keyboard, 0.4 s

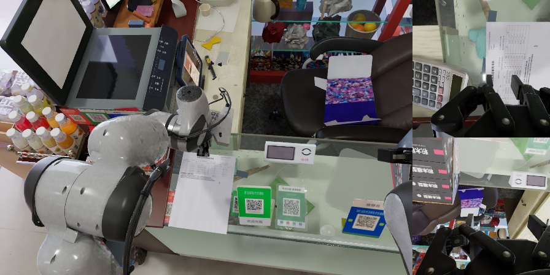R 389 719 322, 5 87 49, -100 2 7, 89. L -107 1027 513, 4 100 -1, -16 0 -99, 36. Camera 1104, -9 87 48, 99 11 0

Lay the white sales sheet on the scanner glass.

L> x1
